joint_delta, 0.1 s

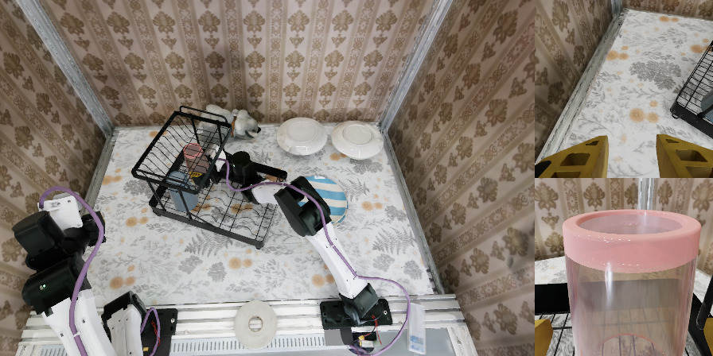R joints 38 145 98 45 -26 -3, 487 163 105, 43 90 -6, 90 -44 1, 96. L joints 32 34 54 -54 12 8, 197 385 270, 80 25 -55, 30 -95 0, 30. Camera -136 -34 924, 56 -3 -83, -4 -100 1

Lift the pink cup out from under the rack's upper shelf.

R510543549463524512501 L500500500500500500499
